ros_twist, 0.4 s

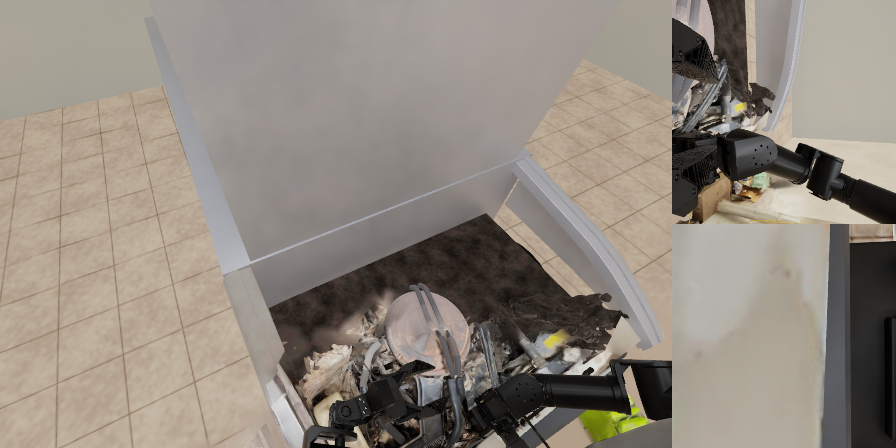R 188 -85 531, 0 0 -100, 0 100 0, 41. L 299 72 923, -14 -98 -17, -99 14 0, 59. Camera 243 372 1758, 56 -27 -78, -44 -90 0

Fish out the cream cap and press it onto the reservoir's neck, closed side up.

right_twist: {linear: {x: 0.002, y: 0.000, z: 0.071}, angular: {x: 0.00, y: 0.00, z: 0.00}}
right_gripper: {position: 0.025}
left_twist: {linear: {x: 0.000, y: 0.000, z: 0.000}, angular: {x: 0.00, y: 0.00, z: 0.00}}
left_gripper: {position: 0.060}
